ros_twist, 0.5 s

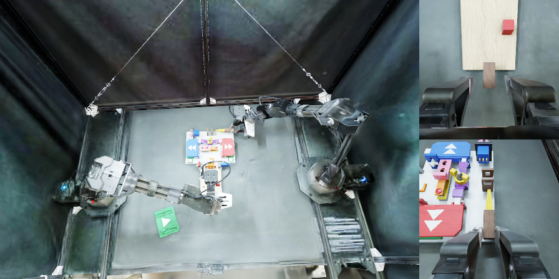R 256 -107 44, 2 70 -71, 100 -4 0, 16. L -69 10 66, 32 -2 -95, -3 -100 1, 38. Camera -269 8 1036, 44 -1 -90, -5 -100 -2

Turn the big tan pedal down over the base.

right_twist: {linear: {x: 0.000, y: 0.000, z: 0.000}, angular: {x: 0.00, y: 0.00, z: 0.00}}
right_gripper: {position: 0.000}
left_twist: {linear: {x: 0.000, y: 0.000, z: -0.007}, angular: {x: 0.00, y: 0.00, z: 0.00}}
left_gripper: {position: 0.040}
